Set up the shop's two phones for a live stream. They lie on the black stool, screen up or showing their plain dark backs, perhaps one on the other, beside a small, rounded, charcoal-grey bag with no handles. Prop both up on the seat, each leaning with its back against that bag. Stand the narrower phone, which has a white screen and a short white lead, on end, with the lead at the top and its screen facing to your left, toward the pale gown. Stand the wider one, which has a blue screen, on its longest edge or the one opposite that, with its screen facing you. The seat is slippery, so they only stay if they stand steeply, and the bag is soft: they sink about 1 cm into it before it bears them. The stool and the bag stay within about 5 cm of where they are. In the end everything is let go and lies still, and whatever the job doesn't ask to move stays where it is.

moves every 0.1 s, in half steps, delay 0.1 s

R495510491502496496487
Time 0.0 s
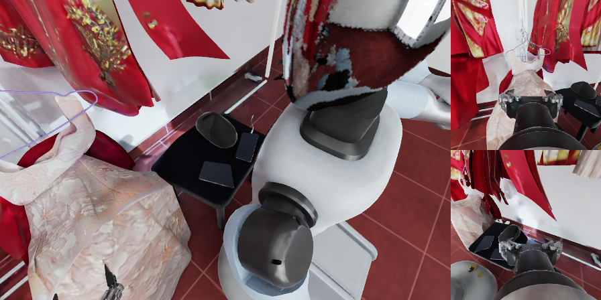C554 R548649456423561517523502597104e660616369 L419646273447525581584501554104e540662225

R490520483505492493487
R483534469507488488490e512446507
R479542463509484484500e514432513
R476552450511476479500
R473554447514474478500
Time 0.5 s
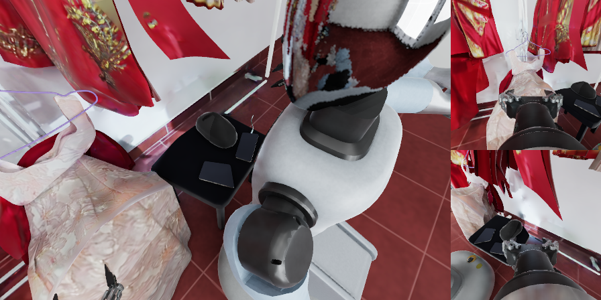C554 R545656450427567515513493599091e662607372 L419646273447525581584501554104e540662225

R470552444514472478500
R471550446511472479500e496444550
R472548449511470479500e492440560
R477548451511470479500
R475542452510470481500
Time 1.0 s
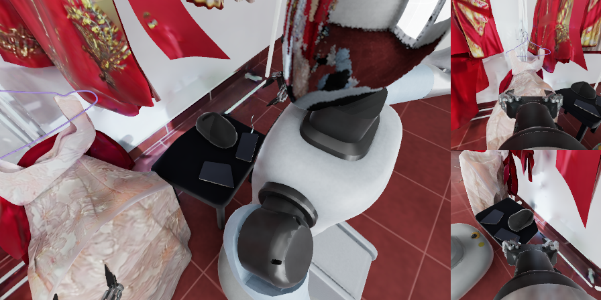C554 R539669438439579507486480597091e660597384 L419646273447525581584501554104e540662225

R477544451509468480500
R477544453507468479500
R478546454506468481500e462476584
R478544454505466483500e458482582
R480542456505466483500
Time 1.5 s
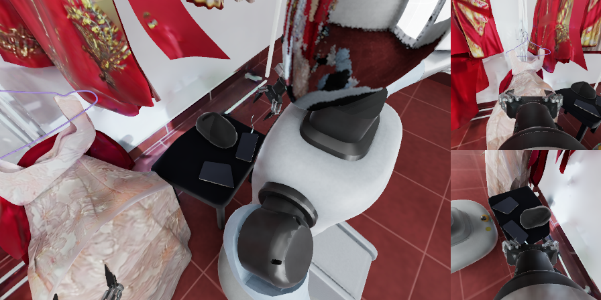C554 R533681427454589499455478587091e653591403 L419646273447525581584501554104e540662225

R481540459505468483500
R482542460503468482500
R484542461502466481500
R484542465501466483500
R483542469502466486500
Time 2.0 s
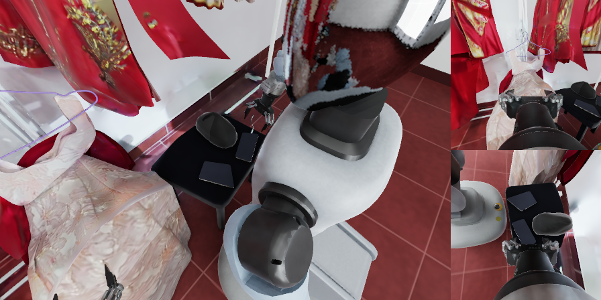C554 R528690418468594491430483569091e639591422 L419646273447525581584501554104e540662225

R484542467500466485500
R488542467498466484500
R487542470497466486500
R491540476497470488500
R494536482498476490500
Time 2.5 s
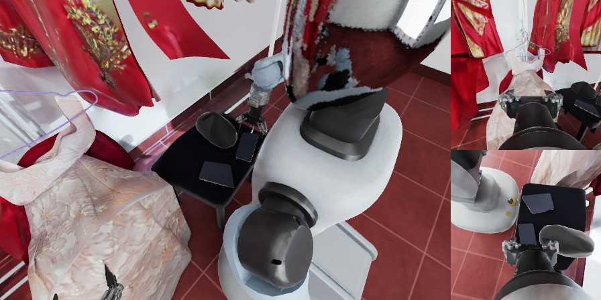C554 R523701409486598483409494541091e618594439 L419646273447525581584501554104e540662225

R496530489498482490500e443494526
R498526490497484492500e449490522
R496520500501492498500
R498520499
R501512498
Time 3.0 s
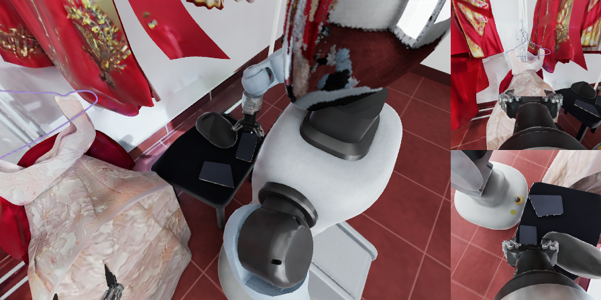C554 R522707406494598481404499529091e607595444 L419646273447525581584501554104e540662225

R503506499
R502504501
hold
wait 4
R500504500
R499508497
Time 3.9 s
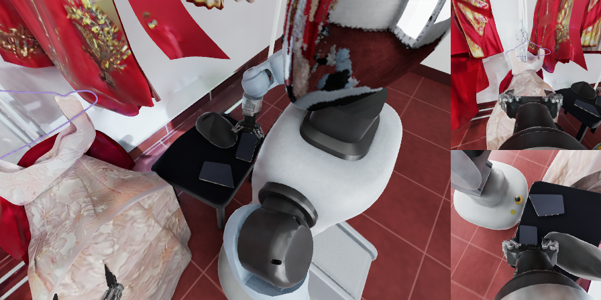C554 R522709406494598481404500529091e606595444 L419646273447525581584501554104e540662225

R500508496
R502506496
R501508498
R501510498
R501510498
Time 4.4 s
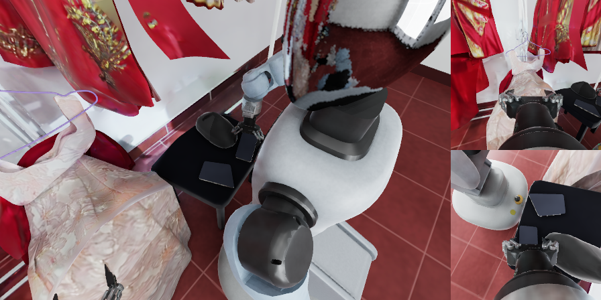C554 R522711405494598481404499529091e605595445 L419646273447525581584501554104e540662225

R501506498e489492504
R501506498e488490503
R497506501
R498508499
R498506499
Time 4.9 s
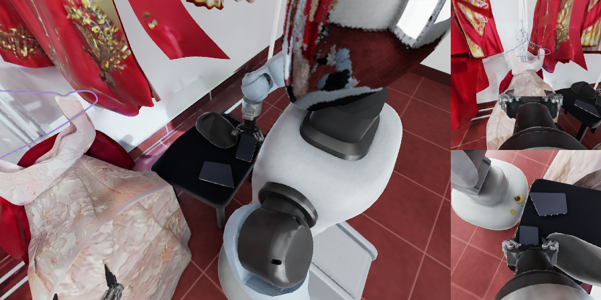C554 R522713405494598481404499529091e603594445 L419646273447525581584501554104e540662225

R502508496
R501508498
R501510498
R501508498
R502508496
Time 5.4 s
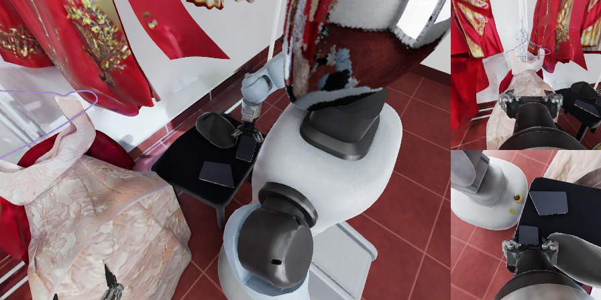C554 R522715405494598481404499529091e602595446 L419646273447525581584501554104e540662225

R501508498
R501508498
R501508498
R501508498e488492503
R501508498e485492504
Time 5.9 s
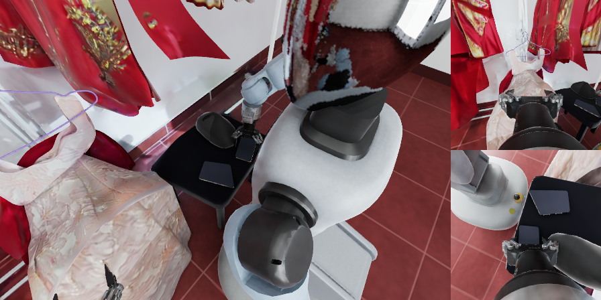C554 R522717405494598481404499529091e601595446 L419646273447525581584501554104e540662225

R497506501
R497506501
R498506499
R501506498
R501506498
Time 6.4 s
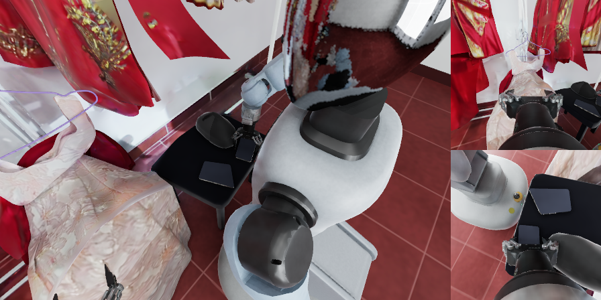C554 R522719405494598481404499529091e598595447 L419646273447525581584501554104e540662225

R501506498
R502508496
R499508497
R501506498
R500500500
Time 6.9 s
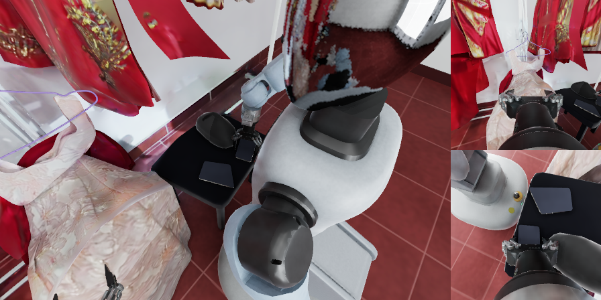C554 R522721405494598481404499529092e597595447 L419646273447525581584501554104e540662225

hold
R500498500
R500496500
R502494501
R500496500
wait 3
R499492497
R501488498
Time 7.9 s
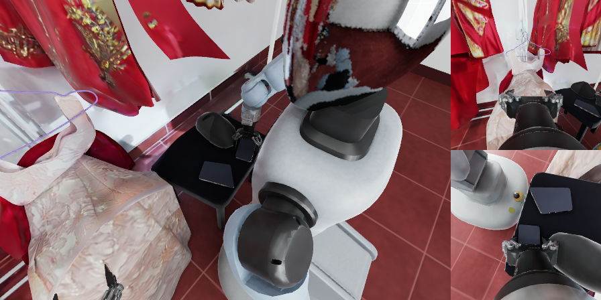C554 R522721405494598481404500529091e598595447 L419646273447525581584501554104e540662225

R500492500500500500460
R499496502500500500460
R499498502500500500460
R497498501500500500460
R497498501500500500460
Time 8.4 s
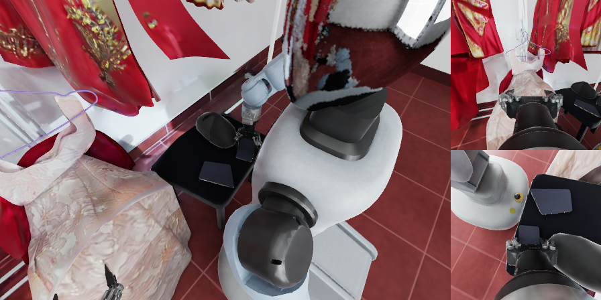C554 R523719404494598481404500529075e598594447 L419646273447525581584501554104e540662225

R497498503500500500460
hold
hold
hold
hold
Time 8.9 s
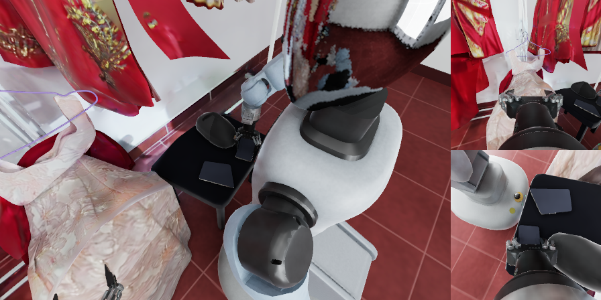C554 R523719405494598481404500529075e599594446 L419646273447525581584501554104e540662225

R498484499
R498466499
R493442497 Le517470470
R487426494 Le523460462
R475410493500496504490 L503508499
R469404491499494506490
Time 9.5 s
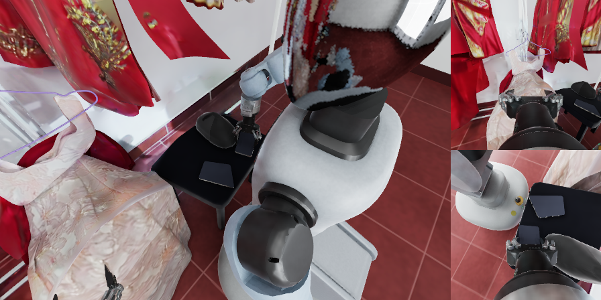C554 R522709404495598480404501529075e602592446 L419646273447526581584501554104e542658221

R469426491498482514490 Le514468471
R475450493498470521490 Le519462467
R485466496498468521490 L502504501
R483468495498470521490
R483472495498470521490
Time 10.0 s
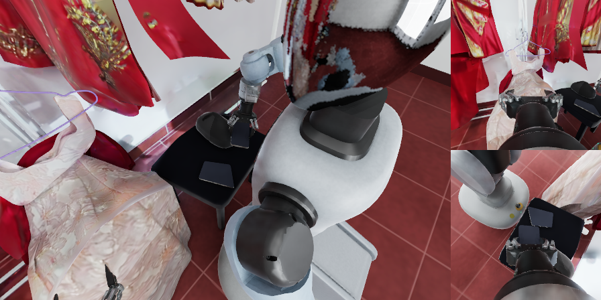C554 R515691402486596476401487506075e609590443 L419646273447526581584501554104e544654218

R482474497499468523490 Le510472476
R480478496501470524490 Le510470476
R481480494501472524490 L502504501
R483482493502470525490
R485486496502470525490
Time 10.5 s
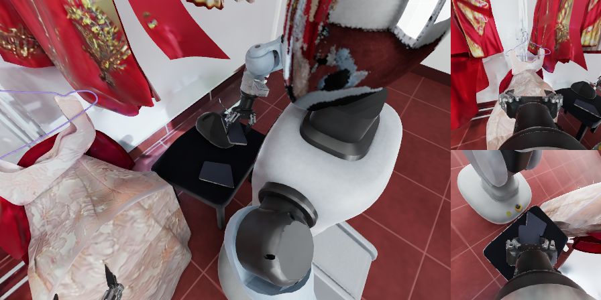C554 R510685401474592470409466478075e615591440 L419646273447526581584501554104e545651215

R483486493503472523490
R483488495503472523490 Le506480485
R483490493504472526490 L507500514498504499500e505478483
R485494496504474526490 L514504528496508498500
R488494493505474524490 L523498549496512500500
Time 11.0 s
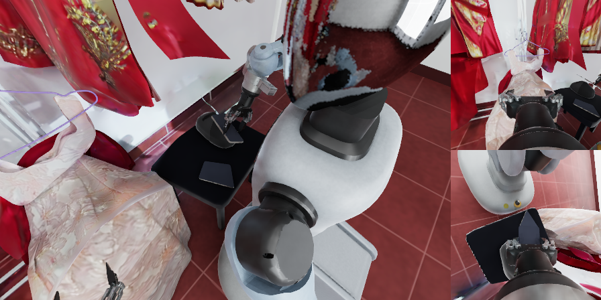C554 R505681399462585464429448452075e620592437 L420646275449526582585501553104e545648213

R488498493507474525490 L530494563493516501500
R488498493507474525490 L537484581490524502500e474470465
R491500492505474524490 L540480593488528502500e458462456
R488500493507476525490 L545478598489530500500
R488504493509478525490 L545474598491532501500
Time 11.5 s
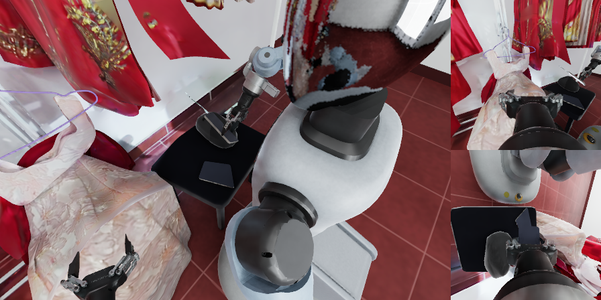C554 R500679398452578460458439433075e623593436 L428643294465533588593505535104e537643206

R489502491509476525490 L543472599490534502500
R488504493509478525490 L543474599490536502500e397448456
R487504494510478528490 L543478597492536503500e387436458
R488504493511478526490 L543486592492536503500
R488504493511480526490 L543490592493536501500
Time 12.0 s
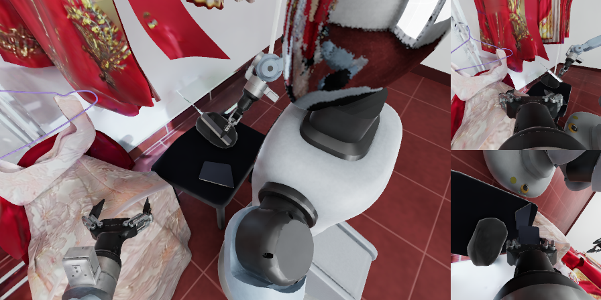C554 R496679396442568455491440420075e623593435 L439637319493540591600509504104e512632197

R486504492512480529490 L539492591493536501500
R489508491512480527490 L537498587496536500500e364400503
R489508491514480528490 L535504585497536501500e365378516
R487506490514482528490 L533516580496536500500
R487506490514482528490 L533520580496536498500
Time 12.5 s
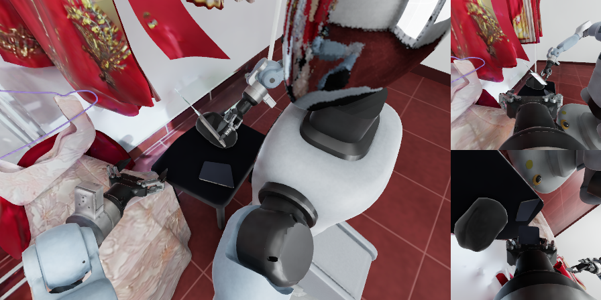C554 R491679395434559453519452414075e622593436 L450635340520543588596511473104e482612197

R487506490516482529490 L530528576496534498500
R488506493516484529490 L529536574496532500500
R487506490516484529490 L529544574496534498500
R487506490516486529490 L529544575499534497500
R487504490516486529490 L529550574501534498500
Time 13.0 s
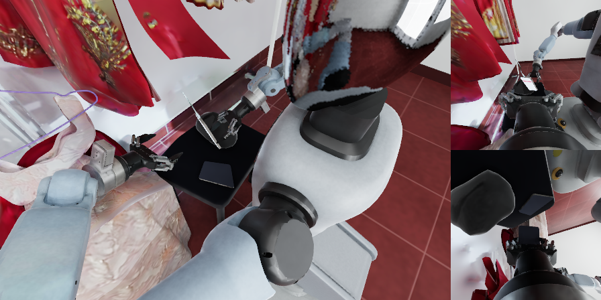C554 R486679393426546450545479413075e617593439 L461641362550544574579510440104e448572227

R486504492518486529490 L531552574502534496500
R488502493518490525490 L527548564502528496500
R490500493513492521490 L520544554503524497500
R491496492510494517490 L519534543503516497500
R493498495508496512490 L515528537502510496500
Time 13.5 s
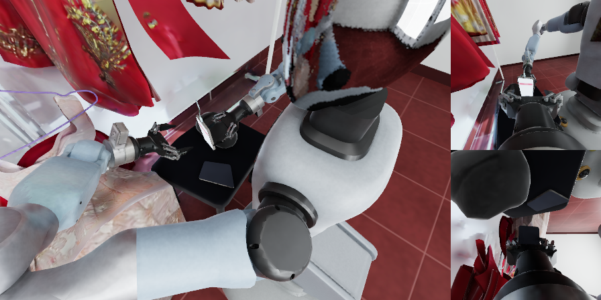C554 R482678392422535449556504417075e612594442 L470652377570543558560511420104e434571258

R499498493505496509490 L513518525
R498498495504498506490 L509512519
L503504512e496514500
R502500494 L501500509e497512497
R502500494 L499498506
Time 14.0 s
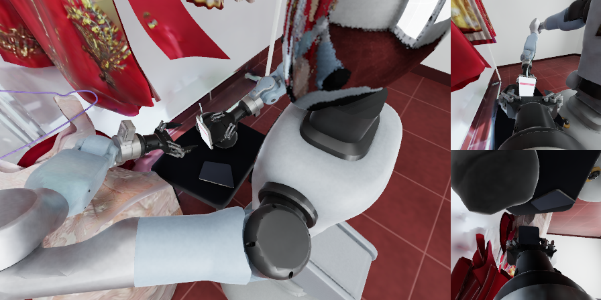C554 R480677391420533449557511418075e611595442 L472656381572542555556510418104e432574266

R502500494 L498500504
R504500495
R503500497
L498498504
L498498504
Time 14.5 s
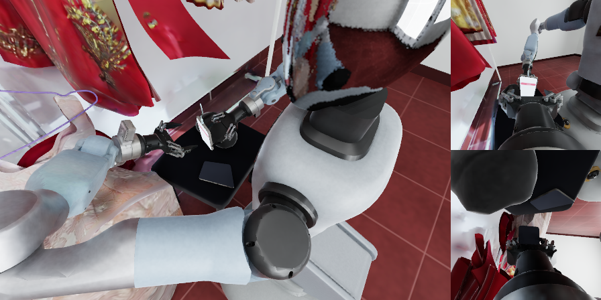C554 R481677391421533449557511419075e611595442 L472656381572542555557510418104e432575266

hold
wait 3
L508504506
L515508511
L530514517
L539520521
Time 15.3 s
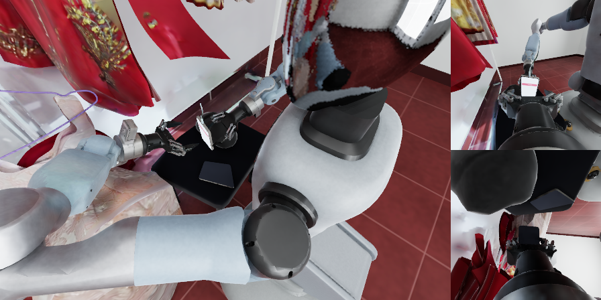C554 R481677391421533449557511419075e611595442 L473657384572541557558510419104e431575267

L543522523
L543522523
L536518518
L529514513e496516514
L520512509e497514507
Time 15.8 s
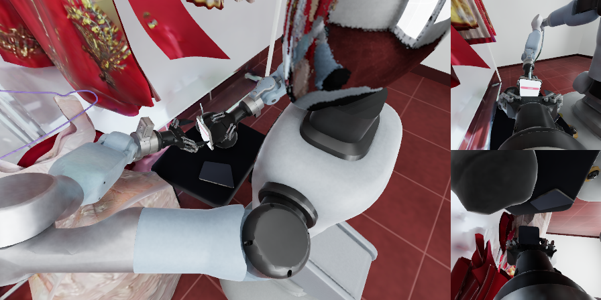C554 R481677391421533449557511419075e611595442 L482661390572541556558510419104e431577274

L518508508
L512506503
L505502498
L503502497500500500460
L503502497500500500460
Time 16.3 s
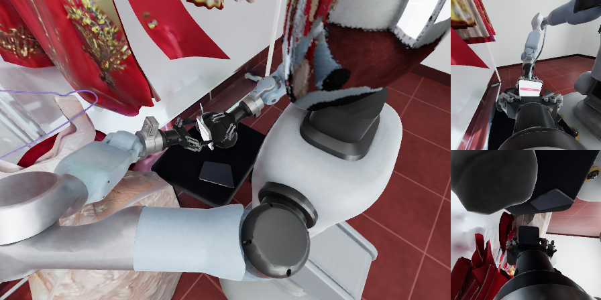C554 R481677391421533449557511419075e611595442 L484662392572541556558510419099e430579275

L503502497500500500460
L501502498500500500460
L501502498500500500460
L501502498500500500460
hold
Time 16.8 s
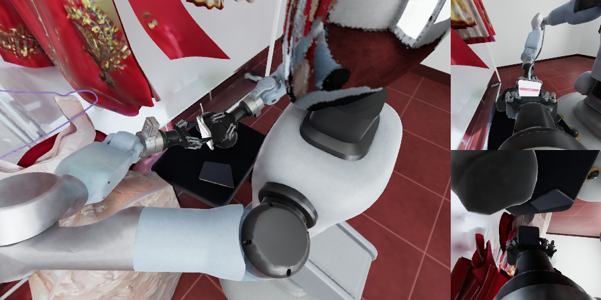C554 R481677391421533449557511419075e611595442 L485663391572541556558510419077e430579275

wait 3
R498500499500500500530
R498500499500500500530
R500500500500500500526
R500502504500500500509 L499496502
R498502504 L499496502
